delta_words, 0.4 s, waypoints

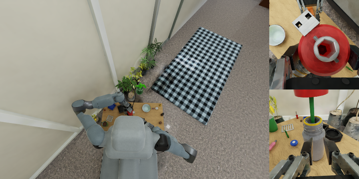R 33 1340 252, -75 34 56, 60 -1 80, 22. L -21 1231 280, 36 87 -32, -68 1 -74, 70. Camera 1557, 2 91 42, 100 -2 0

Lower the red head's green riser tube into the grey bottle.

R right 0 open 1 L down 28 near 1 tipaway 0 close 41
